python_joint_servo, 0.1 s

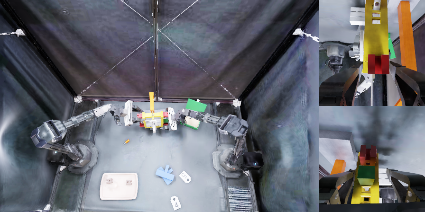R joints -40 15 22 -126 -35 -90, 221 -33 71, -6 63 -77, -99 -15 -4, 59. L joints 43 -6 30 127 -36 73, 218 78 198, 7 -77 -64, 100 9 0, 42. Camera -241 -32 1236, 45 1 -89, 2 -100 0
right.servo_j([-0.695, 0.264, 0.382, -2.200, -0.610, -1.564])
right.gripper.move(0.059)
left.servo_j([0.752, -0.113, 0.525, 2.220, -0.632, 1.272])
left.gripper.move(0.042)

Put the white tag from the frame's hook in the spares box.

right.servo_j([-0.739, 0.203, 0.411, -2.213, -0.639, -1.528])
right.gripper.move(0.060)
left.servo_j([0.747, -0.109, 0.522, 2.216, -0.626, 1.278])
left.gripper.move(0.000)
